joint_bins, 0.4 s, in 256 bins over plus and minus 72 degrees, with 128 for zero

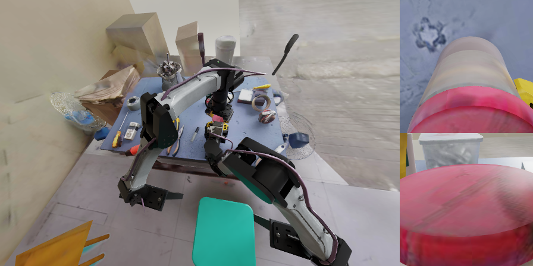R joints 58 147 68 79 58 -1, 392 45 50, 100 0 1, 0 -100 1, 57. L joints -34 143 139 -86 -1 -17, 399 43 97, 2 1 -100, -29 -96 -2, 61. Camera 60 -2 568, 45 21 -87, 23 -97 -12

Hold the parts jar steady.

128 128 128 128 128 128 114 129 124 122 132 131 124 206
